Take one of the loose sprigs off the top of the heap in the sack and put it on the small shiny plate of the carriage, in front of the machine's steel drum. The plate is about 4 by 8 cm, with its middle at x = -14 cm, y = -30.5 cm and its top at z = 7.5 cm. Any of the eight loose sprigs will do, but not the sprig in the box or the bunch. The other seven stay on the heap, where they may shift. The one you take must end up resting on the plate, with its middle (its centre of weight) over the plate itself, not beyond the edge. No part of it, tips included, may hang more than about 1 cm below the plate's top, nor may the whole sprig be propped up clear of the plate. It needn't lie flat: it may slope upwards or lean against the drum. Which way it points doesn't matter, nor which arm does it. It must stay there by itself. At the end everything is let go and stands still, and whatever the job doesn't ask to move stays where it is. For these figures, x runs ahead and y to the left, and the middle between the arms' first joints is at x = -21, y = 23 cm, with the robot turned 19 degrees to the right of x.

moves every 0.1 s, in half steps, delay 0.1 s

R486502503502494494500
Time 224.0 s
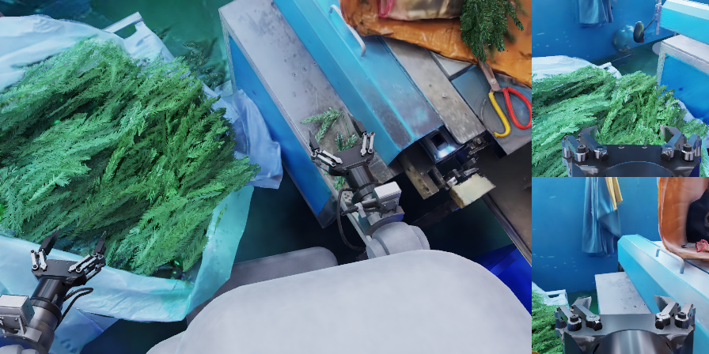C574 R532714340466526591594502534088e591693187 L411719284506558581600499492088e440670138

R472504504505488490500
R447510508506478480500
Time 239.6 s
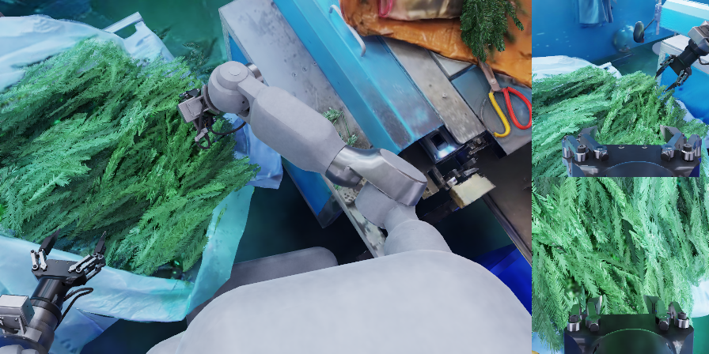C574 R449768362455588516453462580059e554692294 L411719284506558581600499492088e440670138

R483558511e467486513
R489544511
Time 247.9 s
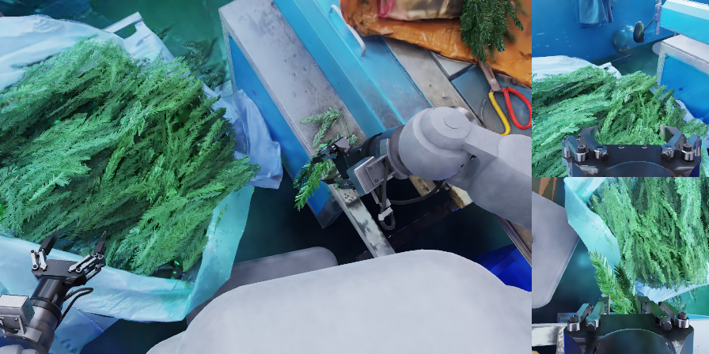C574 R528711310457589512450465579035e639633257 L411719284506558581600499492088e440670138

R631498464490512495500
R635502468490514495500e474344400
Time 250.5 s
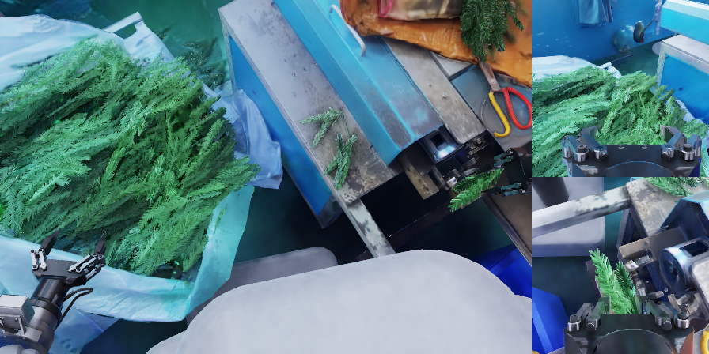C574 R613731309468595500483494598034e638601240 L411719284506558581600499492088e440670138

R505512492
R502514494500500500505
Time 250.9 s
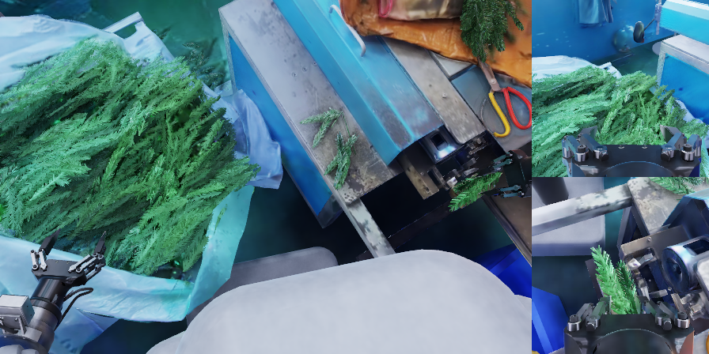C574 R614733309468595501482493598032e638601240 L411719284506558581600499492088e440670138

hold
hold
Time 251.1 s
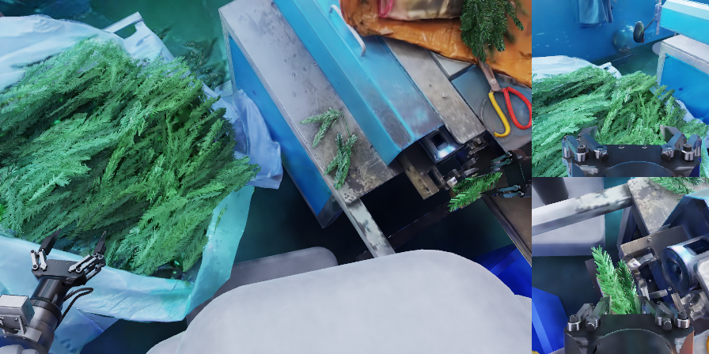C574 R614733309468595501483493598032e638601241 L411719284506558581600499492088e440670138

hold
R500498500500500500522
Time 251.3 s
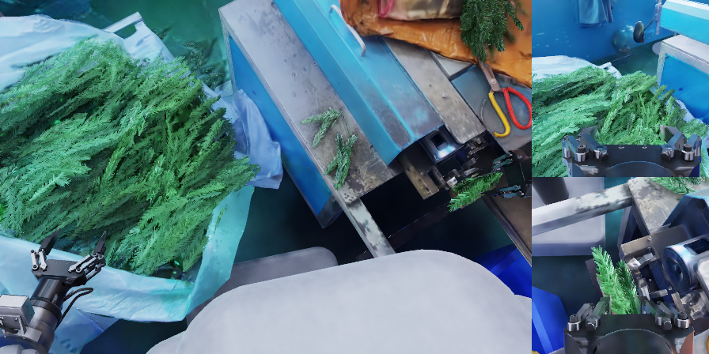C574 R614733309468595501483494598032e638601241 L411719284506558581600499492088e440670138

R500498500500500500522
R498498500502500500516
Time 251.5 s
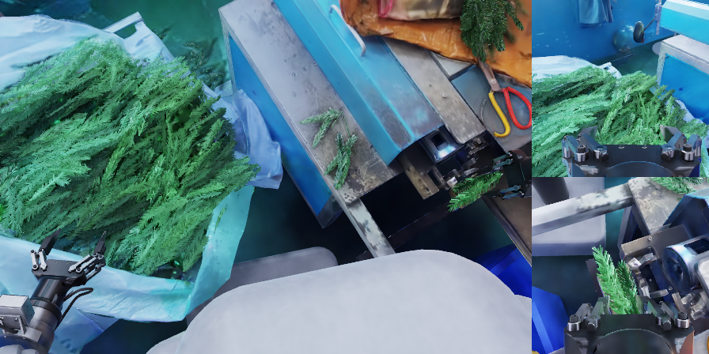C574 R614733309468595500483494598050e638601240 L411719284506558581600499492088e440670138

R498500502
hold
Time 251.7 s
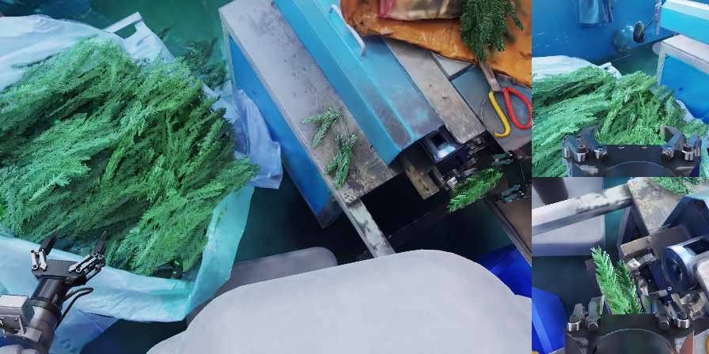C574 R614733309468595501483493598053e638601240 L411719284506558581600499492088e440670138

hold
hold
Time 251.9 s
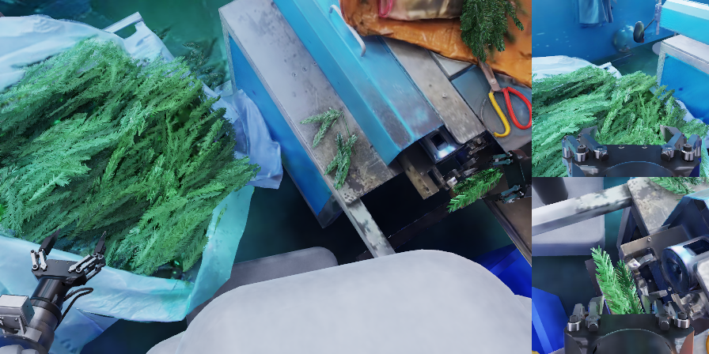C574 R614733309468595501483493598053e638601240 L411719284506558581600499492088e440670138

R504488498
R508474499
R514450497
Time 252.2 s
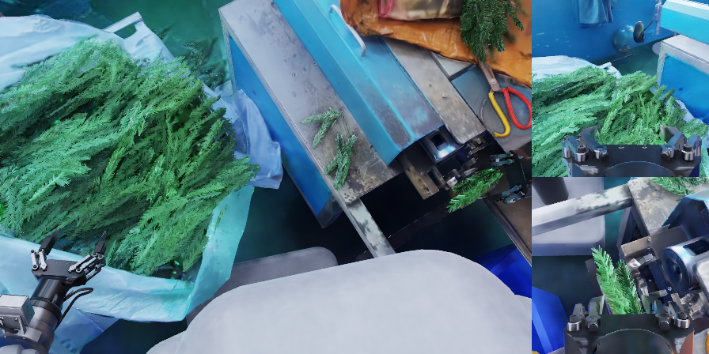C574 R614731308468595501483493598053e638600240 L411719284506558581600499492088e440670138

R514434499
R516426499
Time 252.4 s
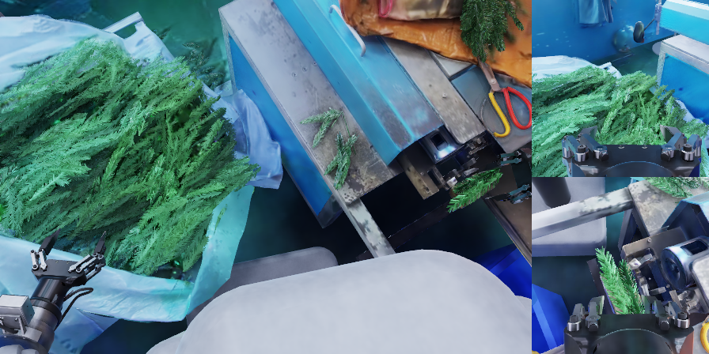C574 R616726308468595501483493598053e637597238 L411719284506558581600499492088e440670138

R512426495
R508438495
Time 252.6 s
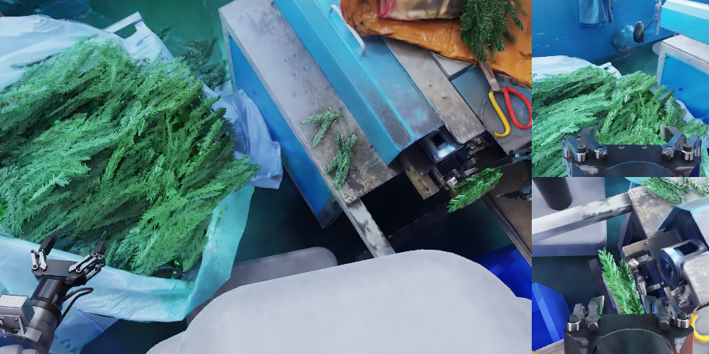C574 R618719307468595501483493598053e635593235 L411719284506558581600499492088e440670138

R506450496
R500474498
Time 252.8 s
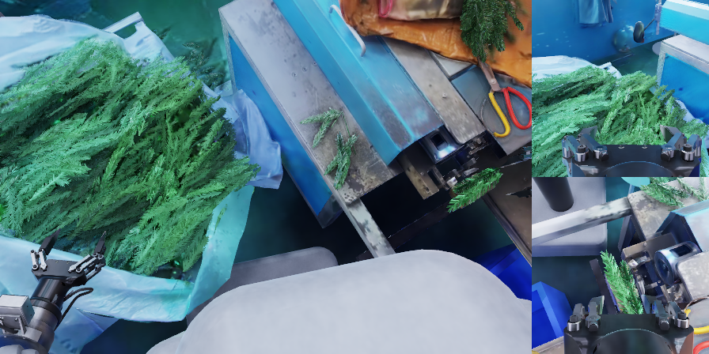C574 R619713306468595501483493598053e634590232 L411719284506558581600499492088e440670138

R500488502
R496498500
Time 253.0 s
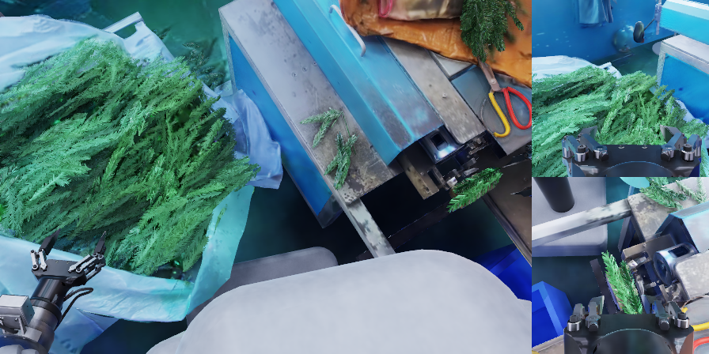C574 R619711306468595501483493598053e633589231 L411719284506558581600499492088e440670138

hold
hold
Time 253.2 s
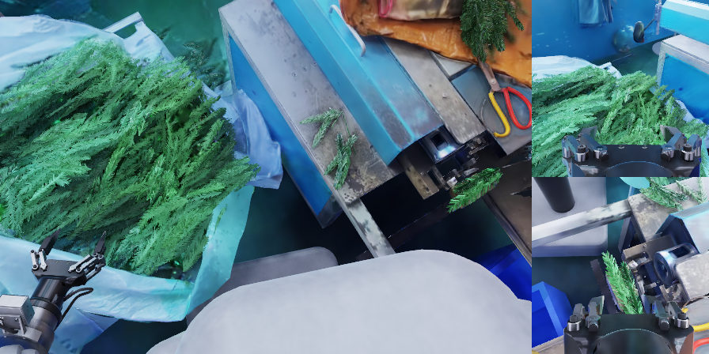C574 R619711306468595501483493598053e633589231 L411719284506558581600499492088e440670138

hold
hold
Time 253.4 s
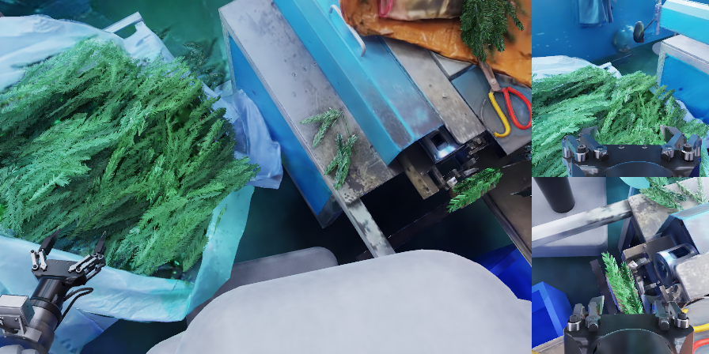C574 R619711306468595501483493598053e633589231 L411719284506558581600499492088e440670138

hold
hold
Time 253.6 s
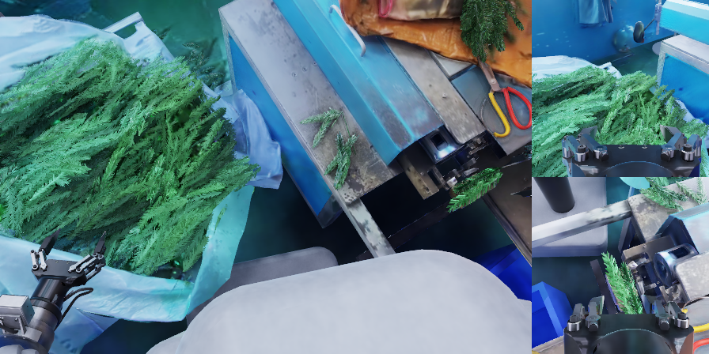C574 R619711306468595501483493598053e633588231 L411719284506558581600499492088e440670138

hold
hold
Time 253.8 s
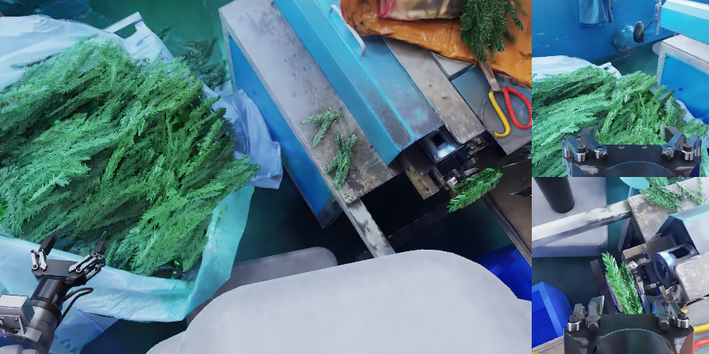C574 R619711306468595501483493598053e633588231 L411719284506558581600499492088e440670138

hold
hold
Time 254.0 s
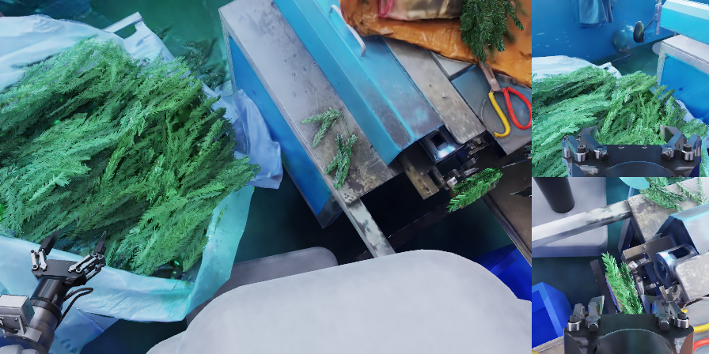C574 R619711306468595501483493598053e633588231 L411719284506558581600499492088e440670138

hold
hold
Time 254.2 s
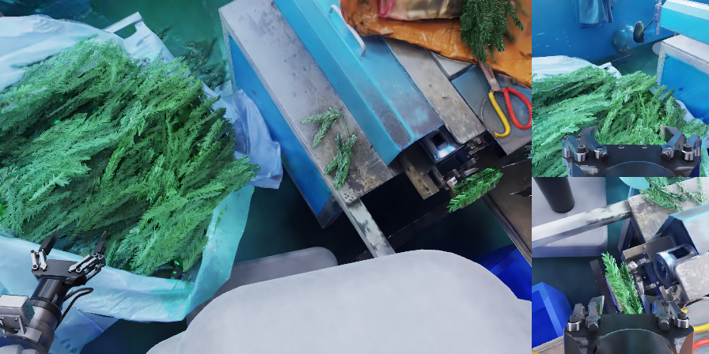C574 R619711306468595501483493598053e633588231 L411719284506558581600499492088e440670138

done
